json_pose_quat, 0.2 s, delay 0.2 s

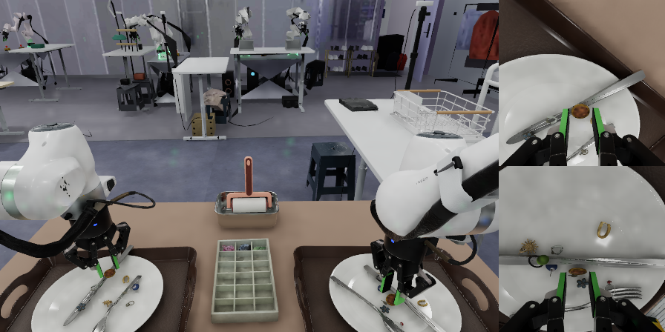R 387 -291 43, -1 1 -100, -90 -43 0, 32. L 452 329 51, 6 -2 -100, 65 -76 6, 32. Camera -99 -4 572, 90 1 -44, 1 -100 -1
{"right": {"position": [0.387, -0.291, 0.043], "rotation": [0.001, -0.846, 0.533, 0.005], "gripper": 0.032}, "left": {"position": [0.452, 0.329, 0.051], "rotation": [0.021, 0.938, 0.344, 0.025], "gripper": 0.032}}

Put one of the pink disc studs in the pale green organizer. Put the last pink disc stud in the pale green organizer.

{"right": {"position": [0.387, -0.292, 0.028], "rotation": [0.000, -0.847, 0.532, 0.001]}, "left": {"position": [0.453, 0.329, 0.036], "rotation": [0.023, 0.939, 0.343, 0.027]}}
